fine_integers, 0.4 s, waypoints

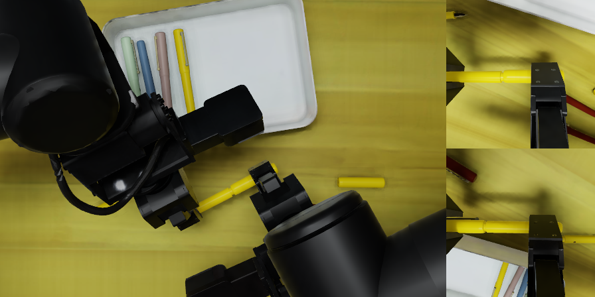R 273 -39 77, 41 22 -88, 78 42 47, 17. L 232 57 79, -42 -22 -88, -78 -41 48, 12. Camera 300 2 698, 2 2 -100, 0 -100 -2
27327,-3949,7664,14433,24312,5992,1688,23152,5705,7856,23053,-13955,-3503,1163

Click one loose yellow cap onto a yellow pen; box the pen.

26747,-2956,7724,14434,24379,6076,0,23553,4805,7912,23023,-13946,-3433,0
